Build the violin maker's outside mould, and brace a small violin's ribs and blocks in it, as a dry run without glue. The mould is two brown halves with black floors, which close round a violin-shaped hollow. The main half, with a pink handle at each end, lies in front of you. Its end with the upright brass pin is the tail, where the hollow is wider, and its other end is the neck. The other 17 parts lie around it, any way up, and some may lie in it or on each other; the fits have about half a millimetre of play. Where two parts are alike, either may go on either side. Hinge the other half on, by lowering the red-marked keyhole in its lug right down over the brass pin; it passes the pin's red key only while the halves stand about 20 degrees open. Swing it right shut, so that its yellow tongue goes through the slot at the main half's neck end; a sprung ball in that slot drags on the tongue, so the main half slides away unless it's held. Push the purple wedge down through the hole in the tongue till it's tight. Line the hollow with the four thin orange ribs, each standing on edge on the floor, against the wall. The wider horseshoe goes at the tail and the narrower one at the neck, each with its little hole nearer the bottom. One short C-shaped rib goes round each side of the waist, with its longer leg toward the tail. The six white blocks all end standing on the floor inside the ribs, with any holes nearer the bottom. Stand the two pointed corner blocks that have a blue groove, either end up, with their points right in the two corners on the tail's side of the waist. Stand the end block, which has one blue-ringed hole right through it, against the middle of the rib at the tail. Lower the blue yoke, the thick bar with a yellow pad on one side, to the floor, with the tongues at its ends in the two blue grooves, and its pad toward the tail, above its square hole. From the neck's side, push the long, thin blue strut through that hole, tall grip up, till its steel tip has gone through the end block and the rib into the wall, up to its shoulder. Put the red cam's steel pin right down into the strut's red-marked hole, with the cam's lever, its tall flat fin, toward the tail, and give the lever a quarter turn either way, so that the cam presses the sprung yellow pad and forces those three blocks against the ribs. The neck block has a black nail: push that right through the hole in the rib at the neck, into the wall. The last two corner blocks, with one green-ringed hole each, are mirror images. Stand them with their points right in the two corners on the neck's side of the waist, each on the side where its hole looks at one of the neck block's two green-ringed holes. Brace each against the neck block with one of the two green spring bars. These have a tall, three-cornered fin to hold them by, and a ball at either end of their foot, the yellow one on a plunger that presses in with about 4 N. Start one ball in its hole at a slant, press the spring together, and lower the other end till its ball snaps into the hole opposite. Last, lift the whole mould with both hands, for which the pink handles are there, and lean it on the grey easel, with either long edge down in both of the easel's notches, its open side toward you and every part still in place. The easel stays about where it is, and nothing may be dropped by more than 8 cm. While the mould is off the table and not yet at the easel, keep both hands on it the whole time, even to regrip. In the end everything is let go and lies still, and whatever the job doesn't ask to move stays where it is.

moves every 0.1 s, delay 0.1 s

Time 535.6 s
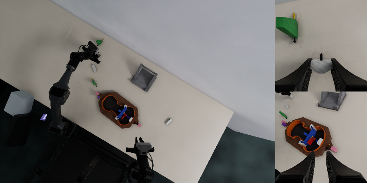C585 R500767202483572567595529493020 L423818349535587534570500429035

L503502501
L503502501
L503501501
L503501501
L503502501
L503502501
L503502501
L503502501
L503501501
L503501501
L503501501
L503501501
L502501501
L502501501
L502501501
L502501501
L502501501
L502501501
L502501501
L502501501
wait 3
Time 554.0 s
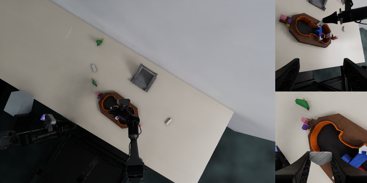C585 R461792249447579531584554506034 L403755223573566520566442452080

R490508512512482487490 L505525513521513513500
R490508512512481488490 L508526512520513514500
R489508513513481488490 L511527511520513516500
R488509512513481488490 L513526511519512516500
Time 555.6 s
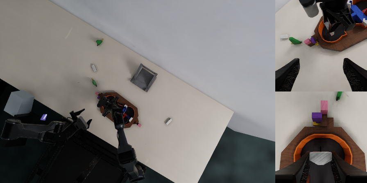C585 R445810257461588527559502580034 L416784237540574554546535418080

R491512511 L519528517514507507500
R493506509 L516530516510507507500
R495499508 L511530513506506506500
R497500506 L508530512504506506500
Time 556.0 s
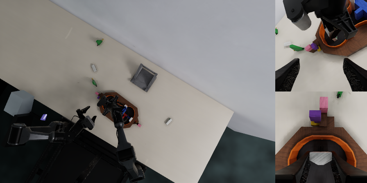C585 R444815259461588527559501581035 L422793242537569562538550422080

R497500505 L506527509503505506500
R497500505 L505521506502505505500
R497500505 L502518504501504504500
R498500505 L499517503500503504500
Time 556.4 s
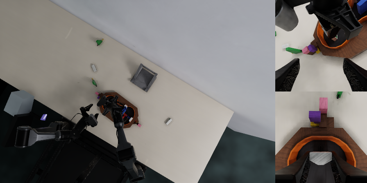C585 R444815259461588528559501581035 L424800246536569563533554422080

R497500505 L498517502499503504500
R497500505 L498516502499502504500
R498500505 L498515501499502504500
R498500505 L498515501499502504500
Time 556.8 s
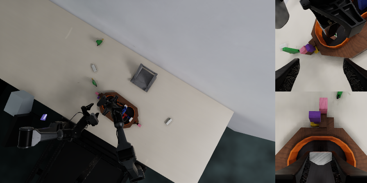C585 R444815259461588528559501581035 L424803247535570562531554422080

R498500504 L497515501499503504500
R498499505 L497512501499503503500
R498500504 L497509500500503503500
R498500504 L498507499500502502500
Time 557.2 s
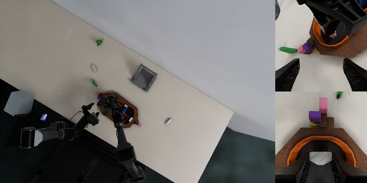C585 R444815259461588528559501581035 L424806247534571562530554421080

R498500505 L498507499500502502500
R498500504 L497507499500502503500
R498500504 L497507499500502503500
R498500504 L497507499500502503500
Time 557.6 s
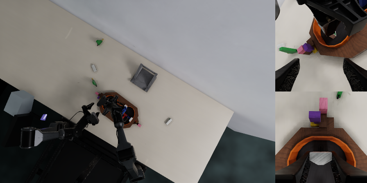C585 R443815259461588528559501581035 L424806248535571562530554421080

R498500504 L497507499500502503500
R498500504 L497506498500502503500
R498500504 L497506499500502503500
R498500503 L497506499500502503500
L497506499500502503500
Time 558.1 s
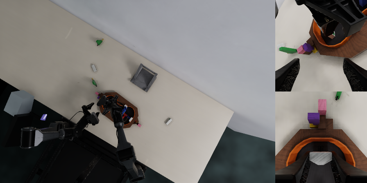C585 R443815260461587529560501580035 L424806248534571562530554421080

L497506498500502503500
L497506499500502503500
L497506499500502503500
L497506499500502503500
L497506499500502503500
L497506499500502503500
L497506499500502503500
L497506499500502503500
L497506499500502503500
L498505499500502502500
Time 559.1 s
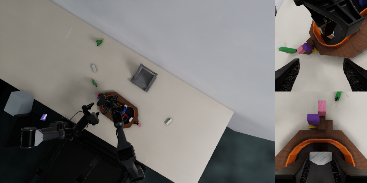C585 R443815260460587529560500580035 L424806247534571562530554421080

L499504499
L500502499
hold
hold
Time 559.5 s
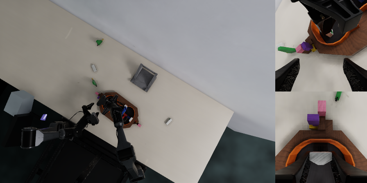C585 R443815260460587529560500580035 L424807247534572561528554421080

hold
R498500501
R496500503
R494501504
R495501502
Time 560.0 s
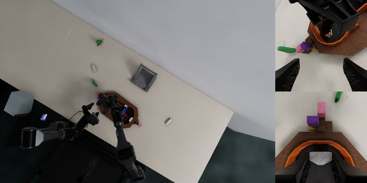C585 R442815261460587530560500580035 L424807247534572561528554421080

R497501500
R499501499
R499501499
R499501499
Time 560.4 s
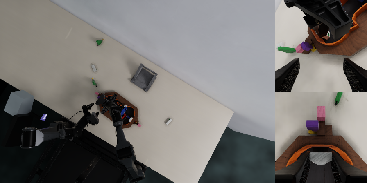C585 R441815262460587530560500580035 L424808247534572561528554421080

R499501500
R499501500
R498501500
R498501500
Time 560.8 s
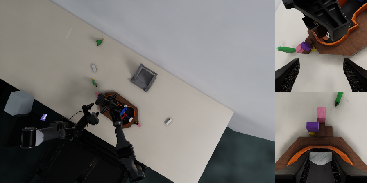C585 R440815262460587530560501580035 L424808247534572561528554421080

R498501501
R497501502
R497501502
R496501502
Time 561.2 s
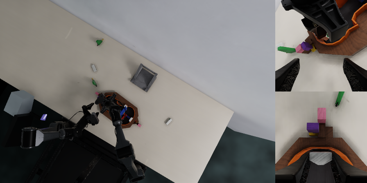C585 R439815263460587529560501580035 L424808247534572561528554421080

R497501502
R498501501
R498500501
hold
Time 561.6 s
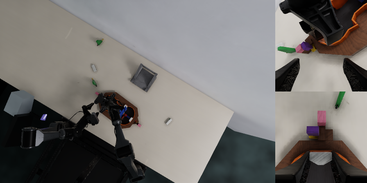C585 R438815263460587529560501580035 L424808247534572561528554421080

hold
hold
hold
hold
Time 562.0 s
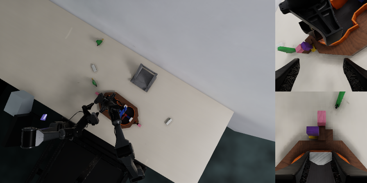C585 R438815264460587529560501580035 L424808247534572561528554421080

hold
hold
R500500500
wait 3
R500501500500500500514
R500501500500500500509
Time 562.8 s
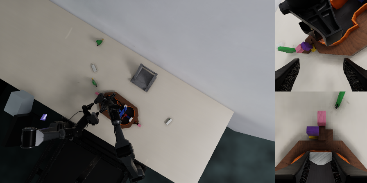C585 R438815264461587529560501580035 L424808247534572561528554421080

R500501500500500500507
R502500499
R502500498
R502500498
R504498498
R506496498
R508492497
R509488495
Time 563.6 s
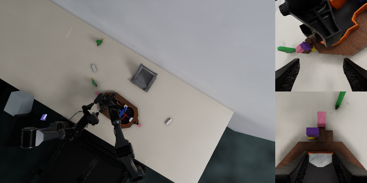C585 R438815264461587530560500580043 L424808247534572561528554421080

R511483492
R513479490
R514479491
R513482493
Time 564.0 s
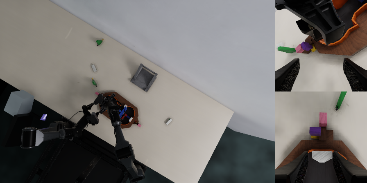C585 R439812262460587529559500580043 L424808247534572561528554421080

R518481496497505500500 L500491499501500499500
R523479497496508501500 L501481498503499498500
R532476500494514503500 L498468497502497498500
R538473503493518504500 L495457498502493497500
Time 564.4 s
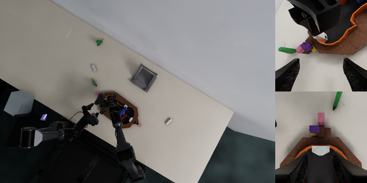C585 R442807262461587529563502578043 L424805246535571561528555421080

R534477503494515503500 L494462499501494498500
R534478502494516503500 L487463498496492500500
R536477501494517504500 L483462498492491501500
R531480500495515504500 L485467497491492501500
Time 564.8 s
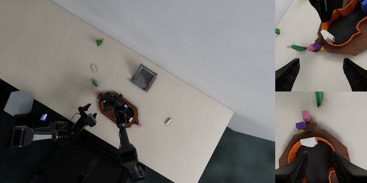C585 R451802263463588530575509566043 L422794246532571563534554423080

R534479501495517504528 L483467496487492500500
R535478500494518504528 L483463495484493498500
R531481499495516503516 L486468495486494497500
R533481498494516504500 L489465494486496495500
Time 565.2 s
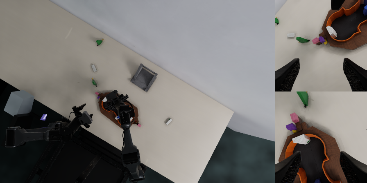C585 R460798264464588532585516551069 L417783245527579556541543420080

R535481498494517504500 L491462494485497492500
R531482497495515504500 L493463495487498491500
R534482496495517504500 L496461493487499488500
R536481496494519504500 L499458492487499485500
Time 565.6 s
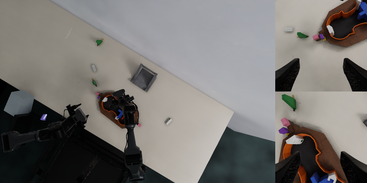C585 R468795265466588533591522535070 L413773245529584545548528417080

R531484495495516503500 L501464493490499487500
R534484494494518504500 L506466492490500485500
R538483493494519504500 L509467493488499483500
R542483492493523506500 L514473497486499480500
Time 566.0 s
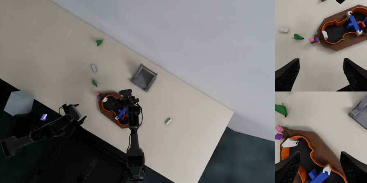C585 R477792264469589534595527516070 L414763244539585536554510417080

R545483491493524506500 L519480500485500479500
R545484490493525506500 L522493507488501479500
R544486488493524506500 L525500515491501478500
R543487487493524506500 L520513515495501483500
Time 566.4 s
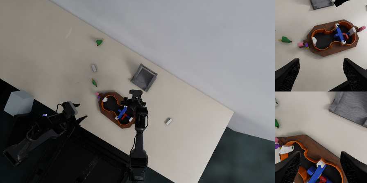C585 R489789263472589535594534490070 L418759245555580524556485419080

R542489486493524506500 L513522512498500488500
R541491484493525506500 L508514507501500493500
R541493483493525506500 L505504505502500495500
R540496481493524507500 L505496503502500497500
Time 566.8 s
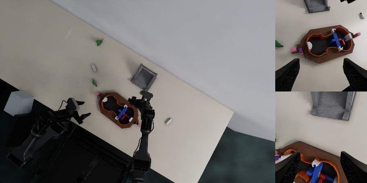C585 R500786261475590537585538464070 L421766248563575520554476420080

R540498481492524507500 L504495502501500497500
R539499480492524507500 L504496502
R538500479492524507500 L503496502
R537501478492524507500 L504496501
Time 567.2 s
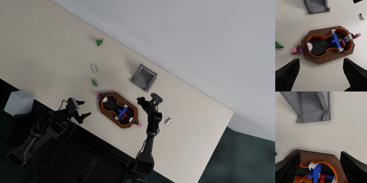C585 R512787257478590537570541441070 L421766248564574521554476420080

R537503477492524507500 L504496501
R536505477492525507500 L504496501
R535506476492525507500 L503496502
R534507476492524508500 L503496502
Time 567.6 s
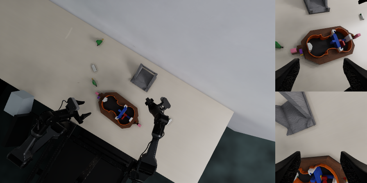C585 R522789252481592535548540422070 L421766248564574521554476420080

R534508476493524508500 L503496501
R534509475493524508500 L503497501
R533511474492524508500 L502497501
R531511475493525508500 L502497501
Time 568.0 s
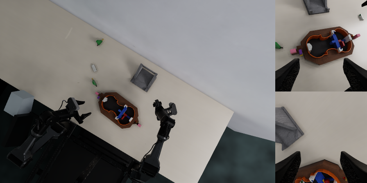C585 R532793246483593533524537410070 L421766248564574521554475420080

R530513475493525508500 L502497501
R529515474492524508500 L502497501
R529516474492524508500 L502497501
R528518473492524508500 L502497501
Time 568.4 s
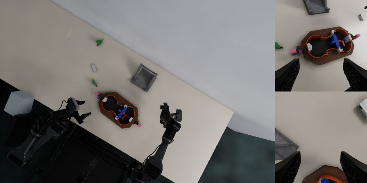C585 R541796240484594531497531405070 L421766248564574521554475420080

R527521471491524509500 L502497501
R526522471491525509500 L503497500
R525523470492525509500 L502497500
R523523470492524509500 L502498501
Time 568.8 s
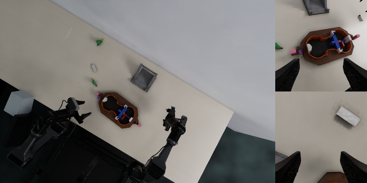C585 R548803233483595528471522407070 L421766248565573521554475420080

R522523470492524509500 L501498501
R515516477494517507500 L501498501
R512515479494515507500 L501498501
R510514480494514506500 L501498500
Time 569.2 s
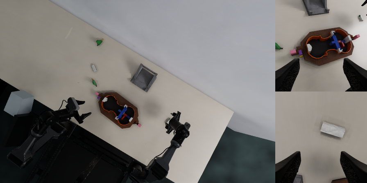C585 R554809227483595525450514414070 L422766248565573521554475420080

R509515479494514506500 L501498500
R507513481495512506500 L501498500
R505511484496510505500 L501498500
R504510486497508504500 L501498500
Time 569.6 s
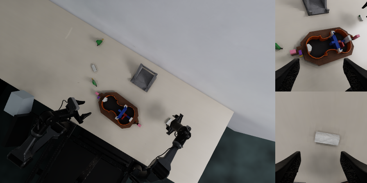C585 R557813223481595523440508421070 L422766248565573521554475420080

R503509487497508504500
R503509487497507504500
R502509487497507504500
R502509488497507504500
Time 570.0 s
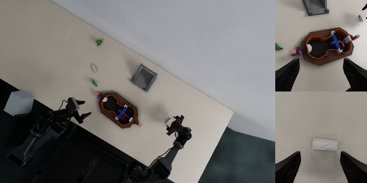C585 R558816221481596523435505424070 L422766248565573521554475420080

R501507489497507504500
R500505490498505504500
R500503491498504503500
R499501492499503503500
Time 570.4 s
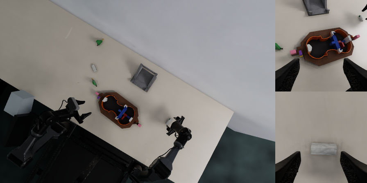C585 R559817220481596522432503427070 L422766248565573521554475420080

R499501492499502503500
R499501492499502503500
R499501492498502502500
R499501492498502502500
R498501493498502502500
R498501493498502502500
R499501493498502502500
R498501492498502502500
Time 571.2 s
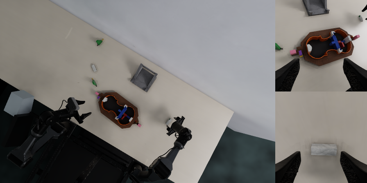C585 R559818220481596522431503427070 L422766248565573521554475420080

R498501493499501502500
R498500493
R499500493
R498500493498502502500
R498500493498502502500
R498500493498502503500
R498500493
R499500493
R499499493
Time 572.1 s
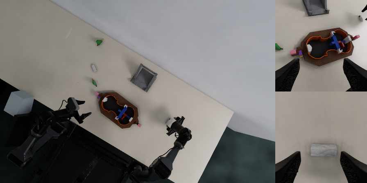C585 R559818220481596522431503428070 L422766249565573521554475420080

R499499493
R500499493
R500499493
R499499494
R499499494
R500499493
R500498493
R499499493
R499499493
R499499493
R499499494
R499499493
R499499494
R499499494
R499499494
R499499494
R499499494
R499499495
R499499496
R499499498
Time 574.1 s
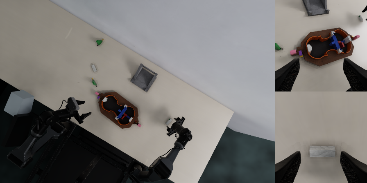C585 R559818219480595522430501428070 L422766249565573521554475420080

R499499499
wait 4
R497504501
R495509503
R495511504
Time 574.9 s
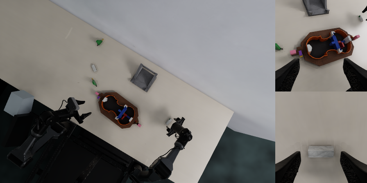C585 R558818218479595521430500428070 L422766249565573521554475420080

R496511506
R497512507
R497512507
R497511506
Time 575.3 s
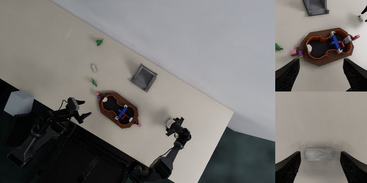C585 R557821218479596521430500429070 L422766249565573521554475420080

R497510505
R497511505
R497509505
R497507505
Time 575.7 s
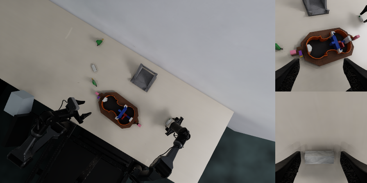C585 R557823219479596521429500429070 L422766249565573521554475420080

R498505504
R498504504
R498504504
R498504504
R498504503
R498504503
R499503503
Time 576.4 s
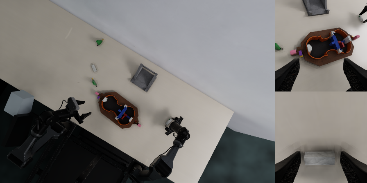C585 R557824219479595521429500429070 L422766249565573521554475420080

R499502503
R499502502
R500502503
R500502503
R500502503
R500501503
R500501503
R500501502
R500501502
R500501502
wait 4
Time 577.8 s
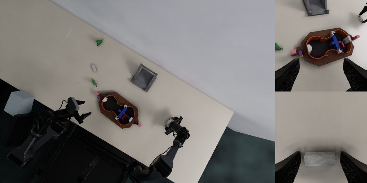C585 R556825220479595521429500429070 L422766249565573521554475420080

R500500500501499500460
R500500500501499500460
R500500500500499500460
R500500499500500500460
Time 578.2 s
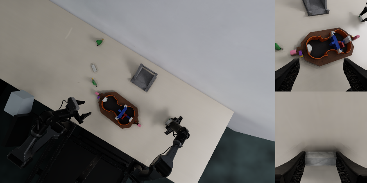C585 R556825220479595522430501429052 L422766249565573521554475420080

R500500499500500500460
R501500499500500500460
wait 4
R496494504502499500490 L507495502498501499500
R491488509503498500490 L514491503497501498500
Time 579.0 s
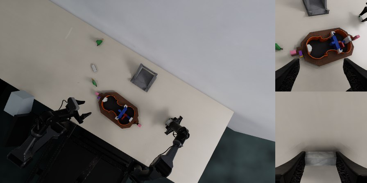C585 R556825220479595522430501429052 L422765249565573521554475419080

R483482515506497500490 L527488506494501496500
R477476520508496500490 L535488508491501495500
R478475520508496500490 L534490509491501495500
R476475520509495501490 L537493509491500495500
